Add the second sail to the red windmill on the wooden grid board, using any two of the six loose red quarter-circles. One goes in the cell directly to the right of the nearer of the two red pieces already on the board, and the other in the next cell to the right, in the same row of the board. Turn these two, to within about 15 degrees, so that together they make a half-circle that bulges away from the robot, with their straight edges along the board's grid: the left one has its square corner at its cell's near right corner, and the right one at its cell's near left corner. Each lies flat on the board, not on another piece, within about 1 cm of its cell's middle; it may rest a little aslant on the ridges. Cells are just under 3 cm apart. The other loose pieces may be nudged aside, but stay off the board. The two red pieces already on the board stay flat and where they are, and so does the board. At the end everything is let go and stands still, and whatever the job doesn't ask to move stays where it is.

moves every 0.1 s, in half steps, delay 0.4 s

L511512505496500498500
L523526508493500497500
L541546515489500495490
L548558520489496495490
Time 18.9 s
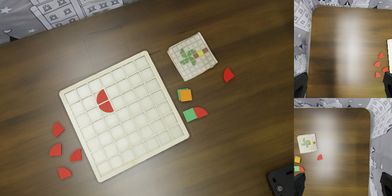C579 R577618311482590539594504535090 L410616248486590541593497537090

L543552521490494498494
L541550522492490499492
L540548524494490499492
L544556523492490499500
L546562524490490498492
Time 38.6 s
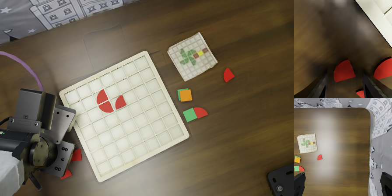C579 R577618311482590539594504535090 L454690253498600498595501470041

L501504498
L501504498
L501504498
L501504498498498499477
L501504498498498499477
L499504497498498499488
L499504497500498500495
L499504497500498500495
L499504497498498499495
L500494496498500499505
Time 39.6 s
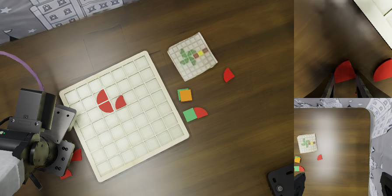C579 R577618311482590539594504535090 L454690253499600498595500470024

L500484496
L501470498498512499500
L502456501500524500500
L518444514500538500500
L533434529503546499500
L553442544504552500500
L565456545502556501500
L569474543497558501500
L569484543495558502500
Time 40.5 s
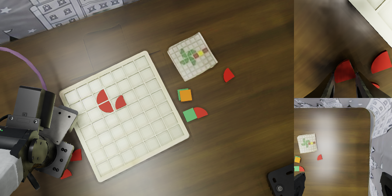C579 R577618311482590539594504535090 L454687254498600496592500462024

L567486546497560501500
L570486550497560501500
L571486548497562501500
L571488548497562501500
L567490542497558501500
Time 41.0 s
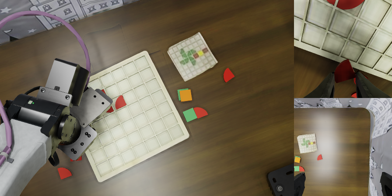C579 R577618311482590539594504535090 L466682264498600499577500436024

L560492537497554501500
L547492527497544501500
L537494520497538501500
L530496515497534501500
L529496513497530501500
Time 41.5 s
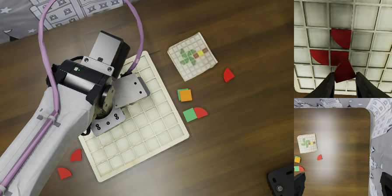C579 R577618311482590539594504535090 L482682277498600500547501412024

L526496511497528501500
L523494508497522501500
L519496506498522499500
L516498503498524499500
L516502503498526499500
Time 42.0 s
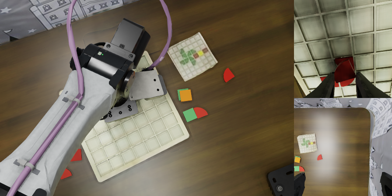C579 R577618311482590539594504535090 L489684282497600500529500404024

L517502505500526500500
L517498505500522500500
L515494504501516498500
L513490506501510498500
L511488505501508498500
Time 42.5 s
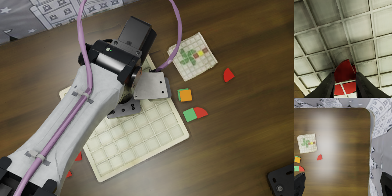C579 R577618311482590539594504535090 L491686283497600499518499402024

L511488505501506498500
L510490502
L509492499
L506496496
L502498494
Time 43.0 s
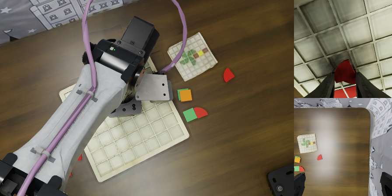C579 R577618311482590539594504535090 L492686284497600499512499401024

hold
hold
hold
hold
L502506501
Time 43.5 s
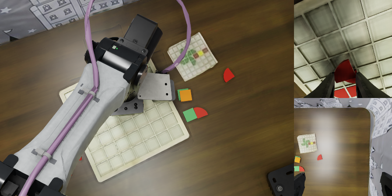C579 R577618311482590539594504535090 L493685284497600499510500400024

L504512502
L504512502
L505512504
L505512504
L505510504
L506508507
L505508504
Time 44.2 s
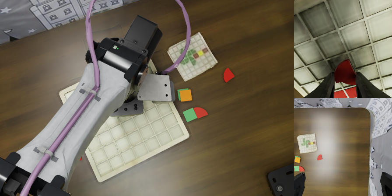C579 R577618311482590539594504535090 L492686283496600498510498400024

L503508503
L503506503
L504506502
L504506502
L501504498
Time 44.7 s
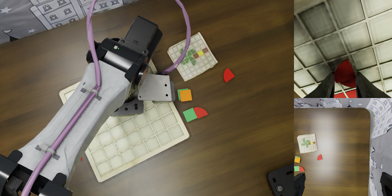C579 R577618311482590539594504535090 L493687284496600498510498400024

L499504497
L497504497
hold
hold
hold
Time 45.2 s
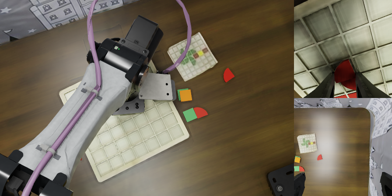C579 R577618311482590539594504535090 L493688284497600499509500400024

hold
L500500500500500500514
L500500500500500500512
L500500500500500500507
hold
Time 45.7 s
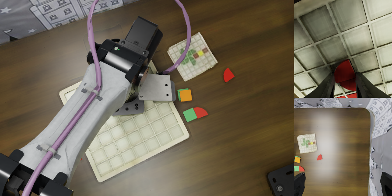C579 R577618311482590539594504535090 L493688284497600499509499400024

hold
hold
L500488500
L500476500
L498448499500500500508
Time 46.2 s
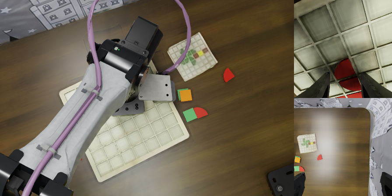C579 R577618311482590539594504535090 L493688284497600499509499400036

L498418499500500500508
L493392501503500499514
L486374496505500498510
L480382491505500498508
L477394488
L481424494
L484448497
L489460500
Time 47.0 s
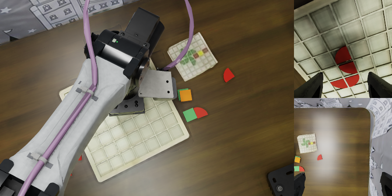C579 R577618311482590539594504535090 L493680284496600497509498400052

L494462504
L495462507505500498500
L497464507505500498500
L498472506
L497486501
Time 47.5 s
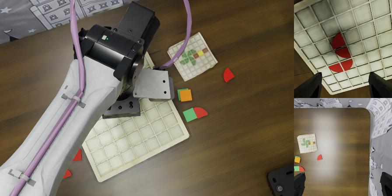C579 R577618311482590539594504535090 L491672282496600496509497400055

hold
L500506500
L499506502
L499506502
L499506502
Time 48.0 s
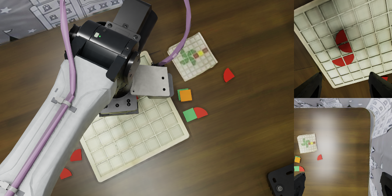C579 R577618311482590539594504535090 L490666282497600499509499400055

L501506503
L502506501
L502504501
L502504501
L502504501
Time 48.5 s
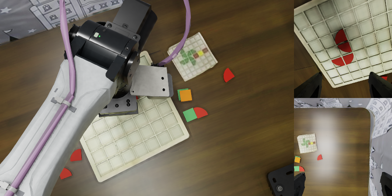C579 R577618311482590539594504535090 L490666282497600499509499400055

L501504503
L502504501
L502504501
L500504500
L499504502
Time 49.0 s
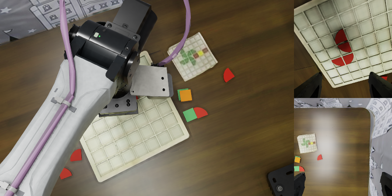C579 R577618311482590539594504535090 L490666282497600499509499400055

L499504502
L500504500
L500504500
hold
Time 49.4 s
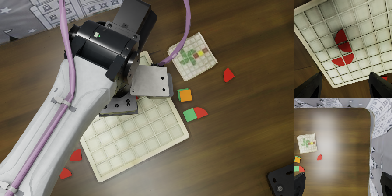C579 R577618311482590539594504535090 L490666282497600499509499400055

done
